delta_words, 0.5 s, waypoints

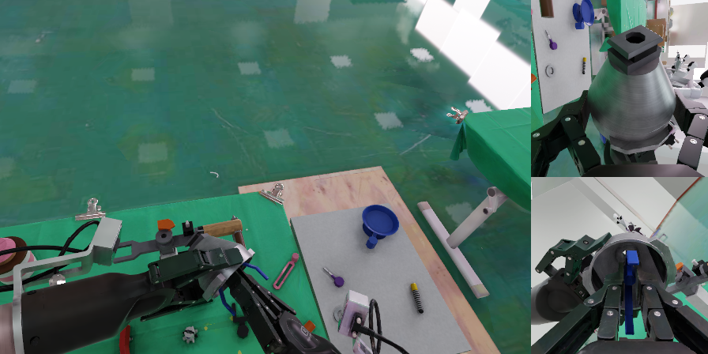R -13 439 197, -71 -22 66, 30 76 58, 12. L -19 438 202, 85 30 43, 29 -95 7, 80. Camera 763, 6 75 65, 100 -7 0

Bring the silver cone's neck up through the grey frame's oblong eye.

R left 6 up 2 away 6 tipaway 0 close 6 L right 0 tipaway 0 close 14
